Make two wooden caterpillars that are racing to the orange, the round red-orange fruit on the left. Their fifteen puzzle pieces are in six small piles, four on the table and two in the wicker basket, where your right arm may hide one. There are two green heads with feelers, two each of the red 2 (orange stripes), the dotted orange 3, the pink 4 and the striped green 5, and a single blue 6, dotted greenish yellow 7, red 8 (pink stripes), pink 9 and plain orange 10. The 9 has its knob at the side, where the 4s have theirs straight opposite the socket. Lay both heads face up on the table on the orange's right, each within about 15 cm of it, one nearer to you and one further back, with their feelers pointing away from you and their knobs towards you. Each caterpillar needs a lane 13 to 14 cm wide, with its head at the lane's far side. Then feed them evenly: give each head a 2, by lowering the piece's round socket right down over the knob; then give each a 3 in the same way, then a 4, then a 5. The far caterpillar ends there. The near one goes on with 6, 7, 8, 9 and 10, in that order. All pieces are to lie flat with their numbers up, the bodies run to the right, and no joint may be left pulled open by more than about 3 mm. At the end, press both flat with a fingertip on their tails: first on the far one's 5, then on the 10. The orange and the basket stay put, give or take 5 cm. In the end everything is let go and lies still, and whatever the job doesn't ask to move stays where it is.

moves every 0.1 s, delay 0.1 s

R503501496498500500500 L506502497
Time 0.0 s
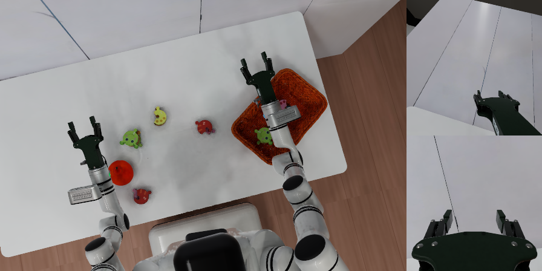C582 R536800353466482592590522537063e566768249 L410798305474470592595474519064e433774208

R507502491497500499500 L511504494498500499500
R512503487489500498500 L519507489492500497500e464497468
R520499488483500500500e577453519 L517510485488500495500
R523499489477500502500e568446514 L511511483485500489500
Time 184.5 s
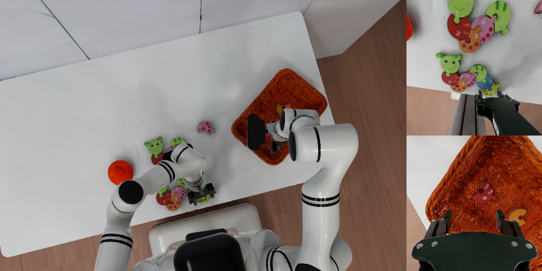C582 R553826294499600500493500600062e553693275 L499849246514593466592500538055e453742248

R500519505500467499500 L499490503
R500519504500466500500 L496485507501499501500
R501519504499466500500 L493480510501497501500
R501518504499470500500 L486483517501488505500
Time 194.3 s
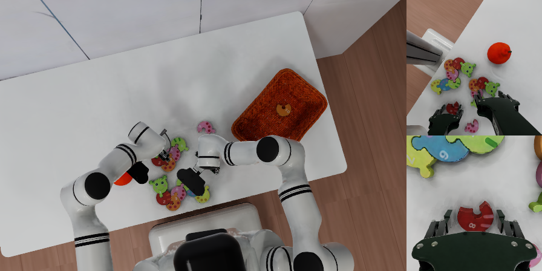C582 R502851276500600500429500570062e542732275 L463837286500600500429500570063e437721253

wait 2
R500499501
R500498501
R499494501
R498491501
R500479502
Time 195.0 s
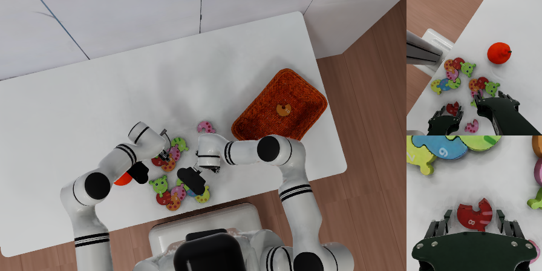C582 R502849277500600500429500570062e543729276 L463837286500600500429500570063e437721254

R503468504
R520462512 L507501499
R537461516 L514501497
R551463519 L531502492502502499500
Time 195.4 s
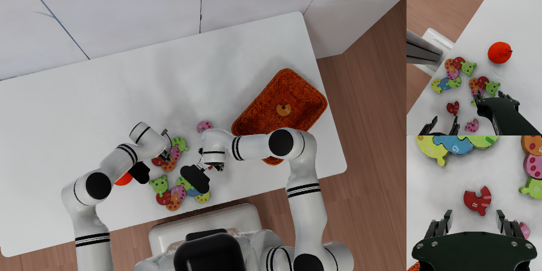C582 R510835279500600500428500569062e552719278 L466837285500600500428500570063e439721254

R556465518 L544503489503504497500
R558469520 L557504486503507495500
R558471522 L560505486504507495500
R553479520 L557507485504507496500
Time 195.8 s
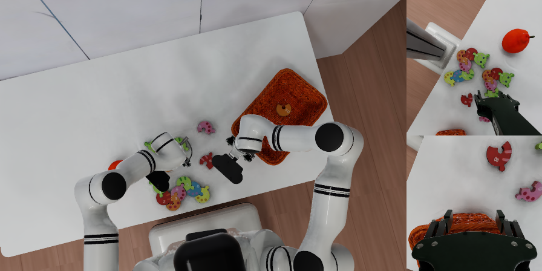C582 R532822286500600500427500568062e571707277 L487839281506600505432500574063e448721254

R549486517 L551509486503506497500
R531498510 L534511490501504499500
R517507505 L520511493
R505506501 L508507495
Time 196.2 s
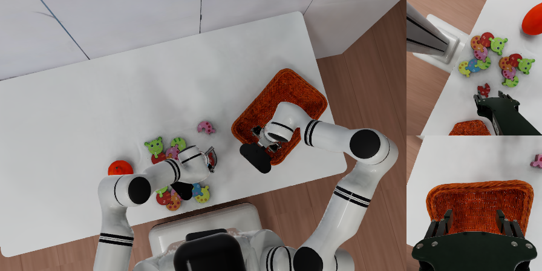C582 R546820291500600501429500570062e583703273 L501842278509599508436499577063e458723253

R502503500 L503503496
hold
hold
L500500498
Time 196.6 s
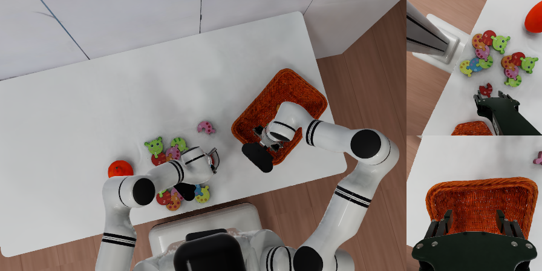C582 R546821291500600500429500570062e584704273 L502843277509599507437500577063e459725253

L500500498
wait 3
L501507498500499500500
L502513497500497500500
L502516497
L503517499501499499500
L502515501
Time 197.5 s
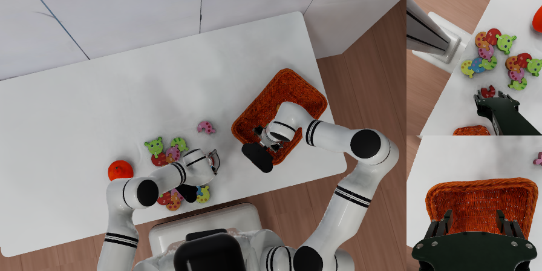C582 R546821291500600500429500570062e584704273 L503849276509599508434500575063e461729251

L502511503
L501506502500500500494
L500503499499499500494
L500501499500500500477
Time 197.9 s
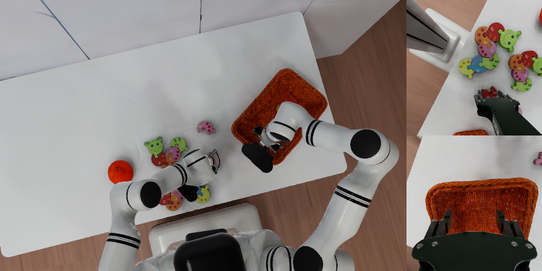C582 R546821291500600500429500570062e584704273 L503852277509599508434500575058e462732250

L500500500500500500480
L500500502500500500489
L500500502500500500490
L500500499500500500490
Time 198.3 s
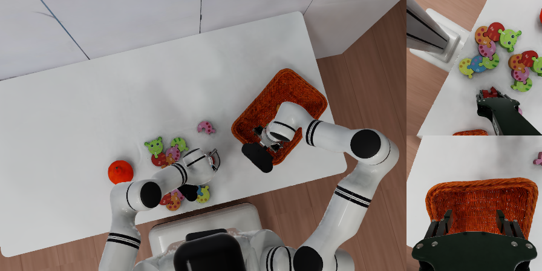C582 R546821291500600500429500570062e584704273 L503852277509599508434500575049e462733250

hold
L499500502
L500500502
hold
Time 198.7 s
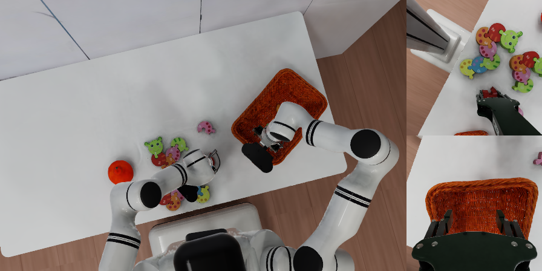C582 R546821291500600500429500570062e584704273 L503852276509599508434500575049e462733250

hold
hold
L500494500
L500488500
L500482495500501500490
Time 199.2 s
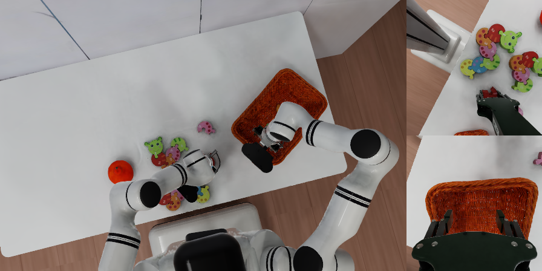C582 R546821291500600500429500570062e584704273 L503850276509599508434500575049e461730251

L501479487500502500490
L502483474501507500490
L503487464502510500490
L503497464501509499490
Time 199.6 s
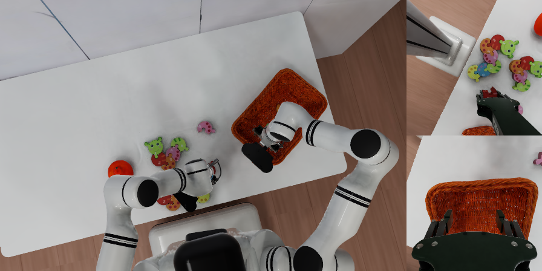C582 R546821291500600500429500570062e584704273 L504844264509599507440500580049e462721253

L504505472501508499490
L502511484501505500490
L503513492
L501508498
